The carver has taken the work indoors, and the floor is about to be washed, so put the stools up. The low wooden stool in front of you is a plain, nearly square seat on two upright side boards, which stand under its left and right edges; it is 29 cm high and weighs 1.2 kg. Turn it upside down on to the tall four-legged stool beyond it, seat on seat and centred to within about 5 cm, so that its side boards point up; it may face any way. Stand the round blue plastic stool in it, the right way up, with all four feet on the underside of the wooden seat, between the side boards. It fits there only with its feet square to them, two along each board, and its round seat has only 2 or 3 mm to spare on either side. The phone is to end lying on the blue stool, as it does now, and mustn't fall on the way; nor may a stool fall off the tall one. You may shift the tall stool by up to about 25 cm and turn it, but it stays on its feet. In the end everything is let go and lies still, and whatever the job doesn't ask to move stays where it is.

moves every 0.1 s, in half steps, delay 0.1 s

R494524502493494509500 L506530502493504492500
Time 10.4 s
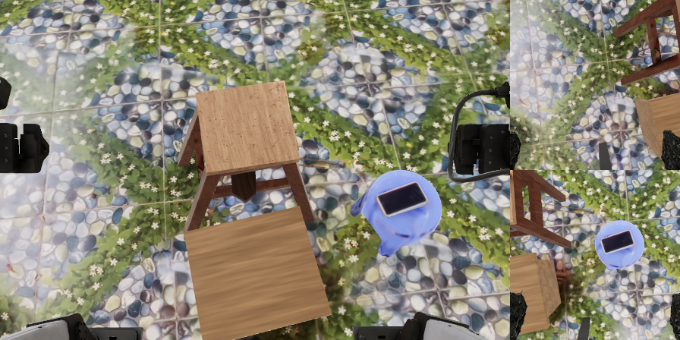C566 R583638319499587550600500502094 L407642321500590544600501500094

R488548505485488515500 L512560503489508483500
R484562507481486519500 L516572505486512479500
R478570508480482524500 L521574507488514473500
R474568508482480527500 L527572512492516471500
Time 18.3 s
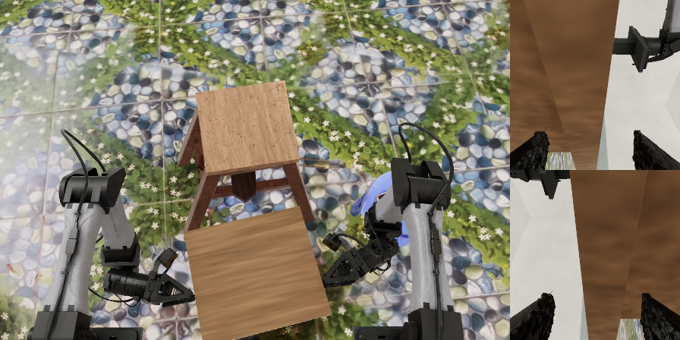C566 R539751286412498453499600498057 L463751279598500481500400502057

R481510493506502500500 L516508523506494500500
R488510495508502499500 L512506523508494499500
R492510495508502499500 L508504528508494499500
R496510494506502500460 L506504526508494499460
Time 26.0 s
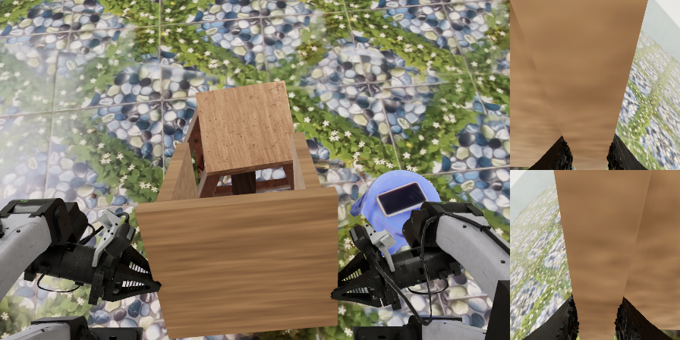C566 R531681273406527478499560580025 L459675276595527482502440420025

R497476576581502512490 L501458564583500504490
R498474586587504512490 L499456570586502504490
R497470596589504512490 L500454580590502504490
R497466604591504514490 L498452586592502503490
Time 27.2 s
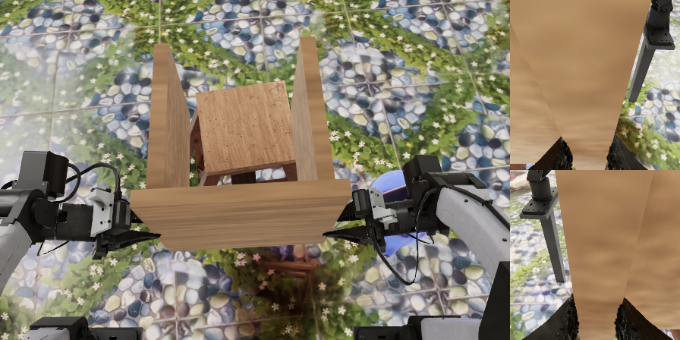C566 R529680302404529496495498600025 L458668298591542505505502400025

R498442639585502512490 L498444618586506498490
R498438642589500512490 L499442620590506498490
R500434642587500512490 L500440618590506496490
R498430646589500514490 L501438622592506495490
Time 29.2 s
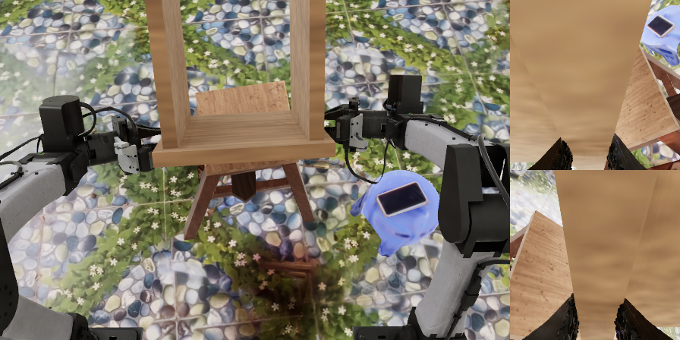C566 R527686360403521515495429570025 L457678347587532537504571430025

R501390594591490512490 L500422578592512499490
R503388564577492511490 L502416556580512498490
R503380566585490510490 L500414556586512500490
R502380588597490509490 L499418574598512501490
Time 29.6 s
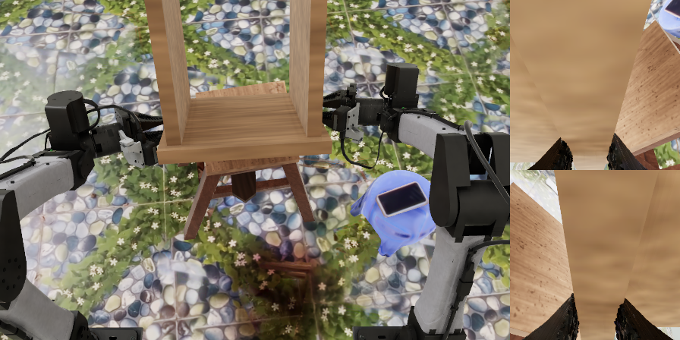C566 R527687369403517517496419559025 L457680354587527542504581441025

R499394604605488511490 L498436588606510502490
R499402602607488510490 L500446588610510502490
R500412588607486508490 L499458576609510504490
R501416576605488509490 L499462566607510504490
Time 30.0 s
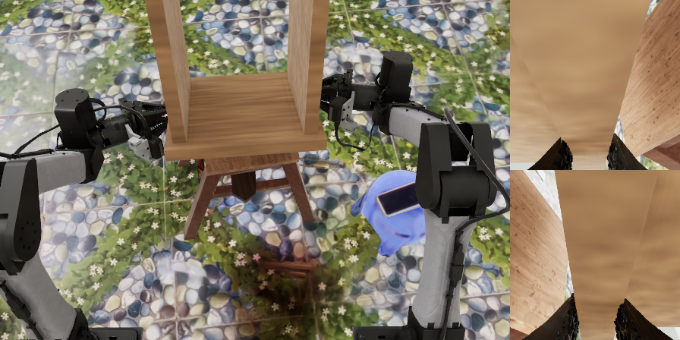C566 R526692383403511519497408539025 L456687366586519548502592460025

R502410558597488507490 L500454552599510505490
R503422542589488506490 L499462538588510504490
R504434530579488504490 L500472528580510502490
R503428520572488503490 L499464520572510503490
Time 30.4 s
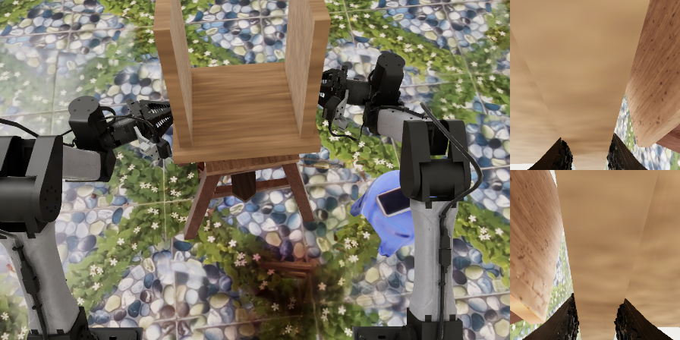C566 R526699392402505520499402521025 L456697373585511551500598478025

R505440510562490504490 L499470512562510502490
R504444506554490502490 L501472508556510502490
R504448506552490502490 L501474508552510500490
R504454506546490501490 L501480508548510501490
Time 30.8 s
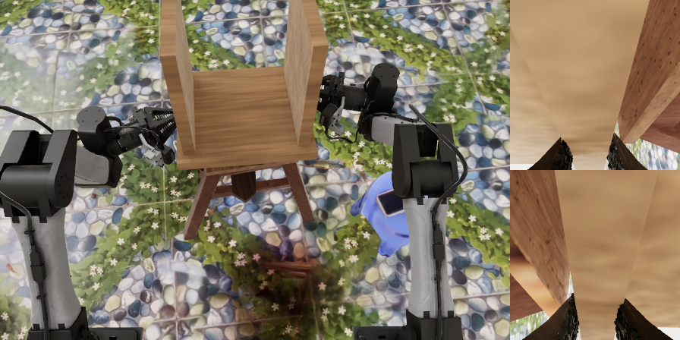C566 R526708394402504520499401516025 L456705375585509551500599484025

R504458504544490501490 L498482506544510499490
R504458506542490501490 L499482508544510499490
R504470504536490501490 L498490504538508499490
R502480500530490500490 L498496502532508500490
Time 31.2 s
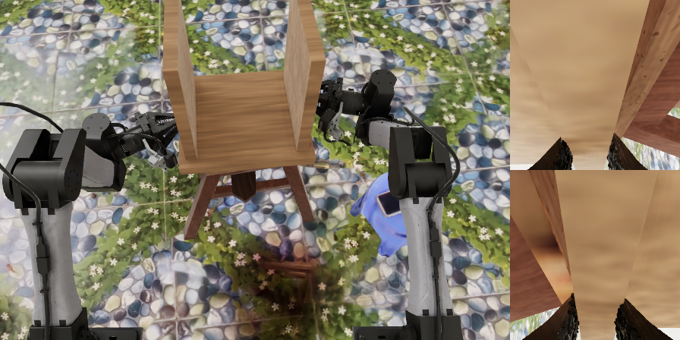C566 R526712395402503520499401511025 L456711376586507551499599488025

R502488498524490500490 L498500498526508498490
R504486496520490501490 L498496498522508498490
R502494496516490501490 L498498496518508499490
R502498494512492501490 L498500496514508499490
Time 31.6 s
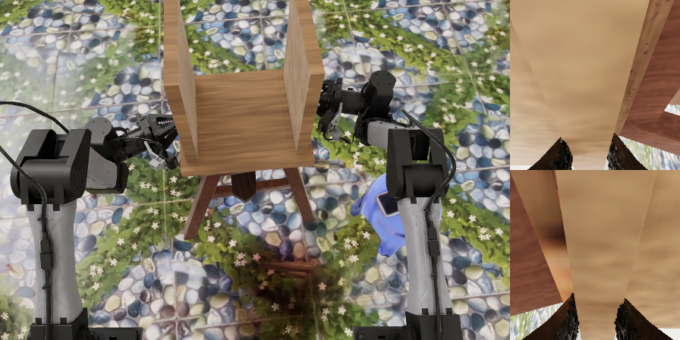C566 R526713395402502519499400505025 L456713376586504551499600494025

R502504494510492501490 L498506496512506499490
R503508492508494501490 L498510494510506497490
R503512492504494500490 L498512494508506497490
R503516492502494500490 L498516496504506496490
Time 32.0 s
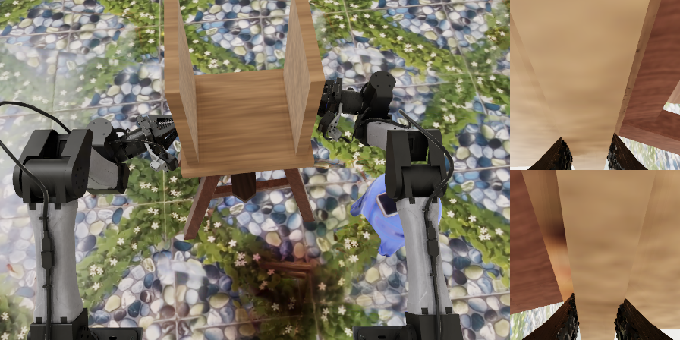C566 R526714395402501518499400502025 L456714376586503550498600497025

R502518494 L498518496502506496490
R502518494 L498516496
R501516492496494500490 L498514496
R503516492 L498514496
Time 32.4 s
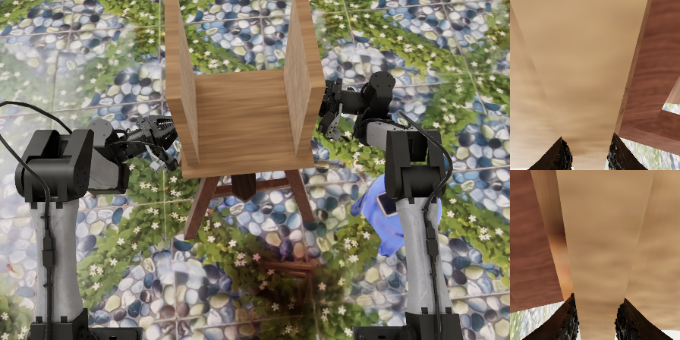C566 R526714396402501517499400500025 L456715376587502549498600499025

R503516492 L498514496
R501516492 L498514496
R501516492 L498512496
R501516492 L498512496
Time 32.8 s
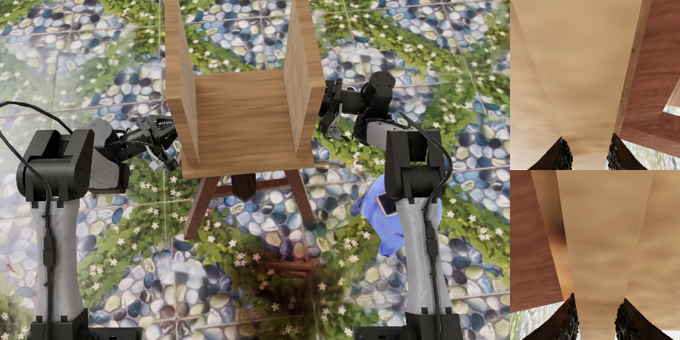C566 R526714396401501517499400500025 L456715376588500547500600500025

R501516492 L498512496
R501514492 L498512496
R501514492 L498512496
R501516492496498500533 L498512496496498500533
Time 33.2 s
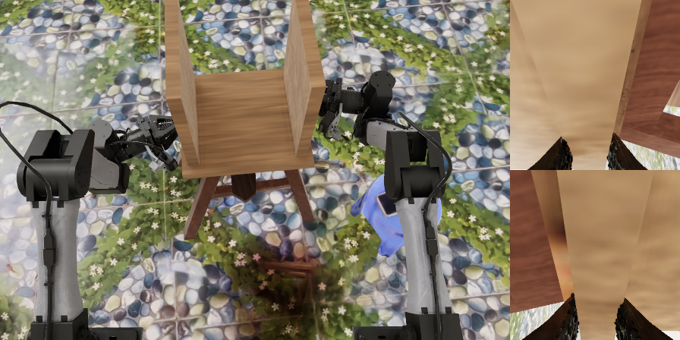C566 R526714396401501516499400500025 L456715376588500547500600500025

R501516492496498500533 L498512496496498500533
R502512494498498500526 L498510496496498500527
R502484504506502502500 L498494500
R502484504 L496484504
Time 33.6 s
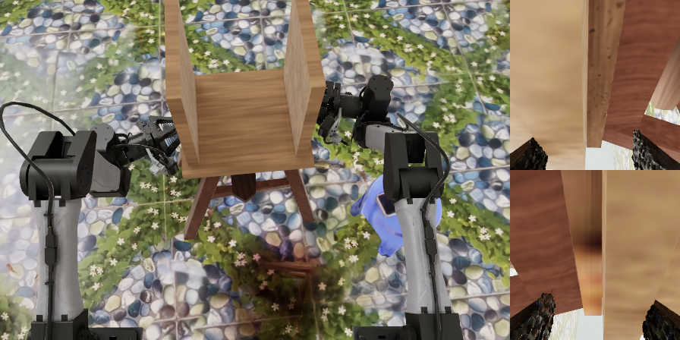C566 R526718394401502514499400503057 L457719375588502547500600496056

R502484504 L496484504
R502486506506502500500 L498484504
R531488514506510500505 L481484509504494502500
R560492524506516500505 L463484515504490502500
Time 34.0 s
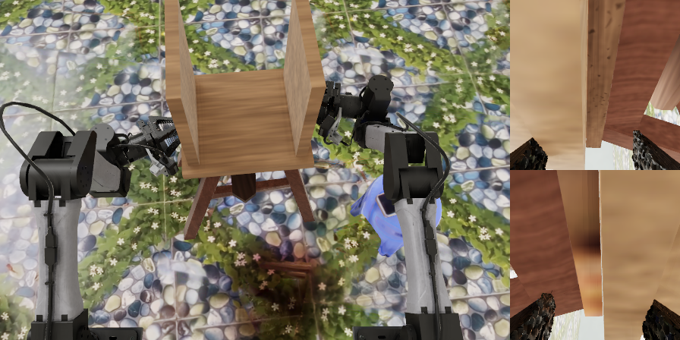C566 R526718394401502514499400505058 L457719375588502547500600496057

R584492532506522500500 L449484518504488502500
R591504540500534500509 L428484525504482502500
R579518538496542500509 L410484528504478502500
R556528532492548499510 L406482529506478502500
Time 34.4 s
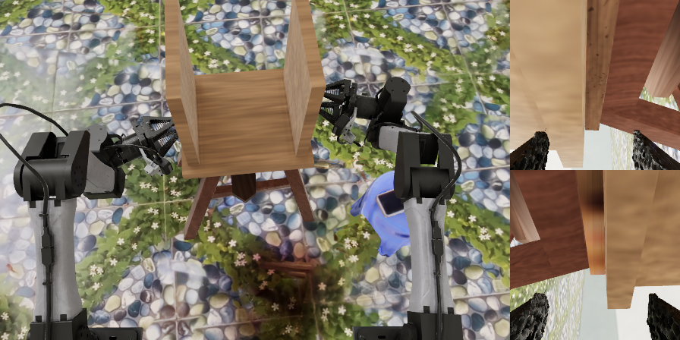C566 R538720396403502524500400508068 L450719376586502552500600495057

R545524535494554496506 L410480528508478501500
R543516535496556494508 L439478520508486501500
R545496541501558492506 L467478516508492501500
R551478542507560489507 L487478513508496501500
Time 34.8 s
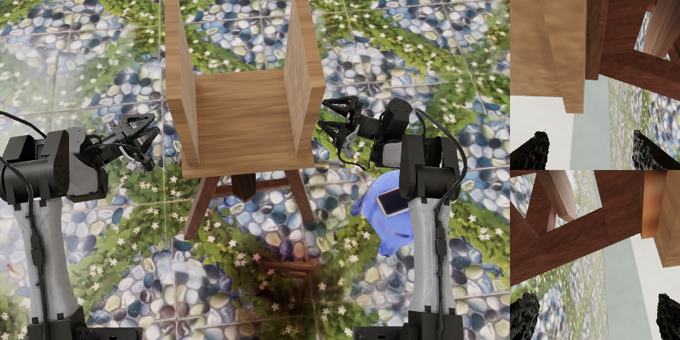C566 R544735394410509543502403525079 L438719379580503560501600494057

R557462544509560487500 L495478510508498501500
R559448542513560487500 L495478510508498501500
R561440544515560485500 L495478510508498501500
R563442536515560483500 L495480510508498501500
